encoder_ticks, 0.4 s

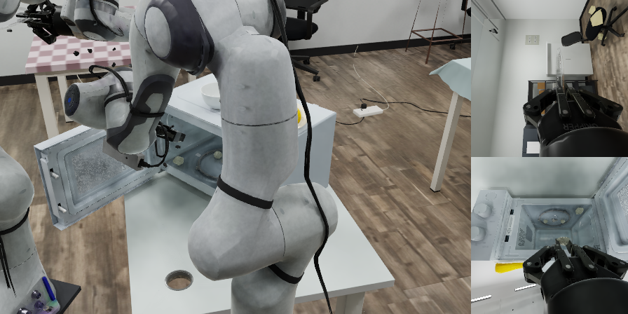R joints 47 8 9 -129 -71 120 128, 454 81 217, 74 -35 -58, 42 91 -1, 23. L joints -28 -5 25 -126 88 86 147, 497 525 478, -2 100 -1, 0 -1 -100, 9. Camera -612 -411 852, 82 25 -52, 30 -95 0
2578,2145,2150,579,1235,3412,3502,23,1730,1996,2333,614,3055,3028,3716,9

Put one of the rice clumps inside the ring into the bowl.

2527,2011,2099,633,1489,3459,3175,0,1730,1996,2333,614,3055,3028,3716,0
